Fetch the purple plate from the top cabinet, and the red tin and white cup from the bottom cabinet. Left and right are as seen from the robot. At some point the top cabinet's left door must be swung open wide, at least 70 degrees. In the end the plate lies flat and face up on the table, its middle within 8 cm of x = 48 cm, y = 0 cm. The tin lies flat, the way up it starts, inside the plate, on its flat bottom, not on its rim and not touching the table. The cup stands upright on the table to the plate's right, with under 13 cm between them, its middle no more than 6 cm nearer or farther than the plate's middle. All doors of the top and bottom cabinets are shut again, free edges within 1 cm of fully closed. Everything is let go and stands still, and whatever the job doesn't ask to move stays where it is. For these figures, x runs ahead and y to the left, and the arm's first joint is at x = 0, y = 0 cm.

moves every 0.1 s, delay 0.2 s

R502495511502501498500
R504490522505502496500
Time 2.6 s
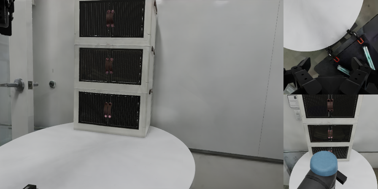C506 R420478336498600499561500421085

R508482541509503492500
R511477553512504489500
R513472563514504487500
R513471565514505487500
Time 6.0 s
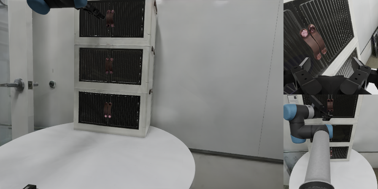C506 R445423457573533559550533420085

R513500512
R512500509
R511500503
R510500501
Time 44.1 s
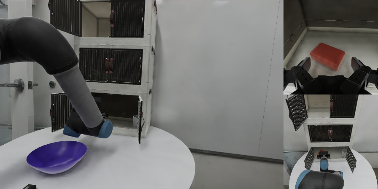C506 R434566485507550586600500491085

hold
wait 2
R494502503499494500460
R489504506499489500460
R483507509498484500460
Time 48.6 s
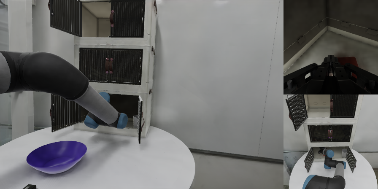C506 R427571507472557577594500535001

R517501494499497500540
R518498494500497500540
R518497494499497500540
R518497494499498500540
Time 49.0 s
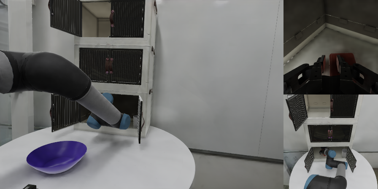C506 R432573505469558575593500538037

R514502497498499499537
R510506500498499499526
R504511504496499498515
R501515505495500498500
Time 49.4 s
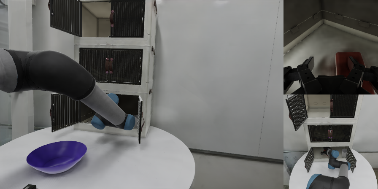C506 R437574504468560573592501540082

R499519505495500498500
R497521504495500498500
R496515502497500499500
R496512499497500500500
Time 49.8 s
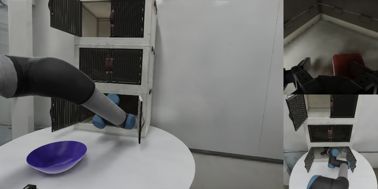C506 R438578506469564570592500540085

R500500500500500500500
R500500500
R501496498
R498501498
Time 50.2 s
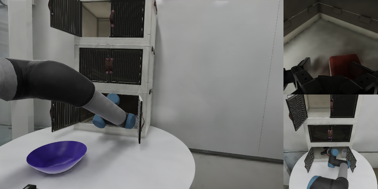C506 R439577507470564571592498540085

hold
hold
hold
R499491500502501502500
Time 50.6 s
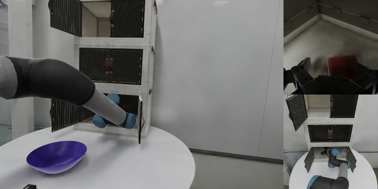C506 R439577506470564571592499540085

R499484500505502503500
R502479500506504504500
R505478500505505503500
R514484498501508501500
R522490496498509499500
